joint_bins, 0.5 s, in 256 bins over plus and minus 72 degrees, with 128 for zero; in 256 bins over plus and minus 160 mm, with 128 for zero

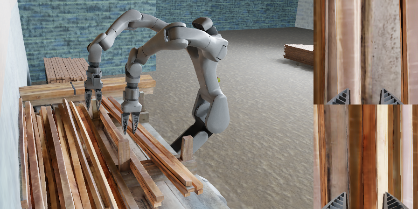R joints 50 -25 -135 -85 56 -36 50, 451 -151 235, 10 4 -99, 99 -2 10, 47. L joints -47 30 127 -115 -73 59 -21, 317 116 179, 10 3 -99, -99 -1 -10, 39. Base. Camera 756 1647 908, -34 -88 -34, -93 36 0

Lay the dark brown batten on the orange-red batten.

110 142 137 142 131 123 122 101 129 127 145 162 161 98 88 86 128 128 128
